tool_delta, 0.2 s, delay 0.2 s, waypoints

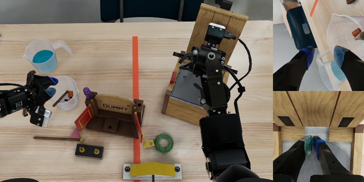R 190 707 419, 17 85 49, 94 0 -33, 0. L -229 732 361, 64 50 59, -35 87 -35, 31. Camera 865, 0 90 43, 100 0 0

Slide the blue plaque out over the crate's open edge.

R502502501500500501500 L500499500501500499501
